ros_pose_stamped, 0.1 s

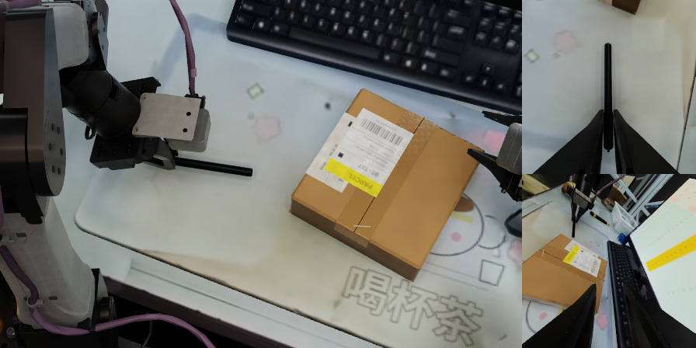R 331 -88 146, 28 91 -32, 80 -3 60, 36. L 252 248 21, 8 -46 -88, -98 -20 1, 12. Camera -107 -2 881, 40 15 -91, 34 -94 0
right_pose: {position: {x: 0.3312, y: -0.0875, z: 0.1457}, orientation: {x: -0.450, y: -0.677, z: -0.557, w: 0.167}}
right_gripper: {position: 0.0359}
left_pose: {position: {x: 0.2516, y: 0.2481, z: 0.0215}, orientation: {x: 0.753, y: -0.612, z: 0.184, w: 0.158}}
left_gripper: {position: 0.0124}

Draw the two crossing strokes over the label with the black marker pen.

right_pose: {position: {x: 0.3316, y: -0.0864, z: 0.1549}, orientation: {x: -0.443, y: -0.677, z: -0.564, w: 0.167}}
right_gripper: {position: 0.0358}
left_pose: {position: {x: 0.2520, y: 0.2388, z: 0.0202}, orientation: {x: 0.747, y: -0.606, z: 0.207, w: 0.176}}
left_gripper: {position: 0.0000}
